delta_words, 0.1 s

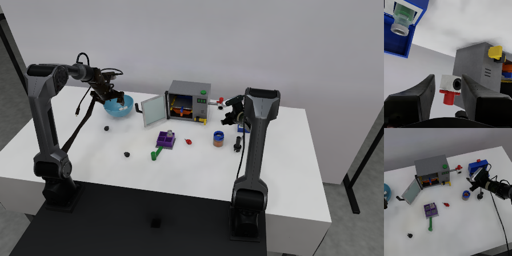R 173 772 993, -23 51 83, -91 18 -36, 32. L -359 734 1038, 11 89 45, -99 4 16, 86. Camera 888, 0 65 76, 100 0 0

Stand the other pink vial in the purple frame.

R right 32 down 4 away 4 tipaway 2 ccw 1 tipleft 4 open 1 L right 0 tipaway 0 open 1
